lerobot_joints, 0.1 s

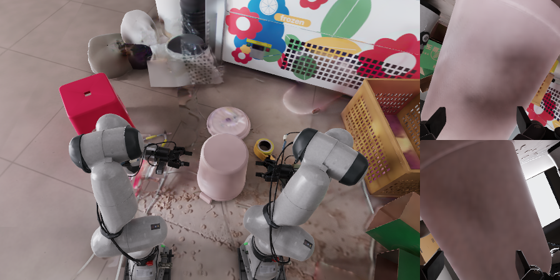R joints -32 25 -11 -140 60 82 36, 348 -261 176, 18 98 -7, -88 19 43, 89. L joints 11 28 -1 -132 -70 87 -44, 405 63 180, -17 -98 -6, 90 -13 -42, 89. Camera -186 2 1274, 54 -3 -84, -3 -100 2
{"right_j1.pos": -32.0, "right_j2.pos": 24.7, "right_j3.pos": -10.7, "right_j4.pos": -140.3, "right_j5.pos": 59.6, "right_j6.pos": 81.8, "right_j7.pos": 35.9, "right_grip.pos": 100, "left_j1.pos": 11.1, "left_j2.pos": 28.2, "left_j3.pos": -1.2, "left_j4.pos": -132.0, "left_j5.pos": -70.1, "left_j6.pos": 87.0, "left_j7.pos": -44.4, "left_grip.pos": 100}

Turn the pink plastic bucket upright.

{"right_j1.pos": -29.5, "right_j2.pos": 26.4, "right_j3.pos": -8.4, "right_j4.pos": -142.7, "right_j5.pos": 63.7, "right_j6.pos": 85.7, "right_j7.pos": 33.2, "right_grip.pos": 100, "left_j1.pos": 8.5, "left_j2.pos": 30.6, "left_j3.pos": -3.3, "left_j4.pos": -133.0, "left_j5.pos": -73.6, "left_j6.pos": 91.0, "left_j7.pos": -42.2, "left_grip.pos": 100}
